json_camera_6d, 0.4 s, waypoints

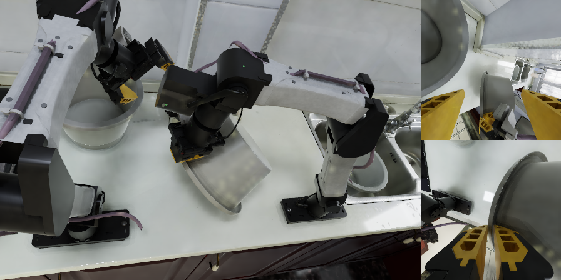R -58 35 603, -40 55 73, 82 -14 55, 8. L -135 -129 609, 37 18 91, 80 -57 -21, 90. Camera 703, 23 -58 -78
{"right": {"position": [-0.058, 0.035, 0.603], "rotation": [-0.406, -0.822, 0.399, 0.823, -0.139, 0.551], "gripper": 0.008}, "left": {"position": [-0.135, -0.129, 0.609], "rotation": [-0.476, -0.804, 0.356, 0.798, -0.565, -0.209], "gripper": 0.090}}

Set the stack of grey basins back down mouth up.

{"right": {"position": [-0.017, 0.000, 0.578], "rotation": [-0.118, -0.848, 0.517, 0.773, 0.249, 0.584], "gripper": 0.000}, "left": {"position": [-0.073, -0.093, 0.635], "rotation": [-0.512, -0.572, 0.641, 0.595, -0.774, -0.215], "gripper": 0.085}}
